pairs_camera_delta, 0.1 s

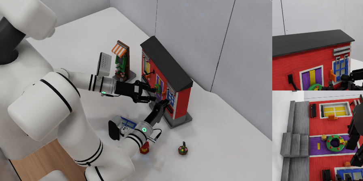R 107 46 1141, 57 -57 59, 4 -69 -72, 13. L 58 14 1143, 97 19 16, -4 76 -65, 34. Camera 989, 0 -68 -73

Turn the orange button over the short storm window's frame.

R: position x=+1 y=+2 z=+1 rotation rx=-0.3 ry=-0.2 rz=+0.3 grip=-3 | L: position x=+7 y=-2 z=+0 rotation rx=-0.9 ry=-1.2 rz=-0.8 grip=-6
